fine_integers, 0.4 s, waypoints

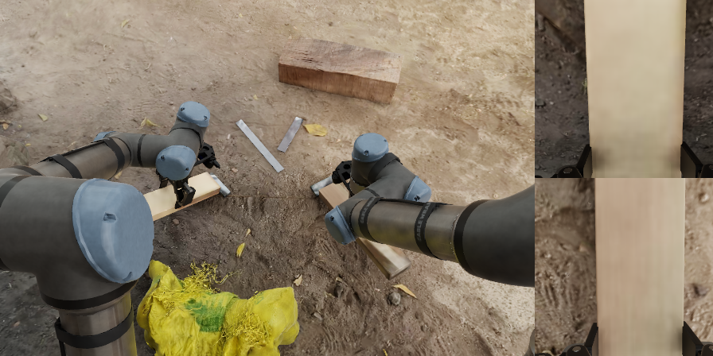R 466 -262 71, -18 -9 -98, 42 -91 0, 67. L 561 276 101, -24 38 -89, -78 -62 -6, 74. Camera 70 -4 1056, 49 0 -87, -4 -100 -2
46614,-26160,7061,30035,6674,-3105,6741,56054,27570,10086,-25609,12174,5668,7409

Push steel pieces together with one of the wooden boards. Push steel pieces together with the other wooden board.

57377,-22300,6049,29834,7798,-3172,2676,65518,15784,11701,-23637,11988,7937,3336
